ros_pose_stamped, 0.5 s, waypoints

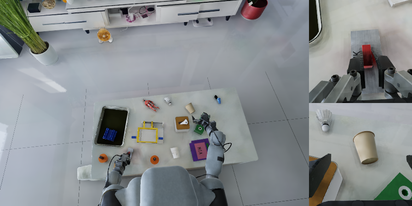R 548 -351 159, 80 18 -58, 24 -97 3, 100. L 286 234 40, 61 -22 -76, -33 -94 0, 12. Camera 69 29 1474, 42 -2 -91, -7 -100 -1
right_pose: {position: {x: 0.5475, y: -0.3513, z: 0.1591}, orientation: {x: -0.880, y: -0.116, z: -0.459, w: 0.043}}
right_gripper: {position: 0.1004}
left_pose: {position: {x: 0.2860, y: 0.2343, z: 0.0404}, orientation: {x: 0.926, y: -0.156, z: 0.338, w: 0.060}}
left_gripper: {position: 0.0118}

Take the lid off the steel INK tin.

left_pose: {position: {x: 0.2819, y: 0.2287, z: 0.0677}, orientation: {x: 0.926, y: -0.157, z: 0.339, w: 0.060}}
left_gripper: {position: 0.0000}
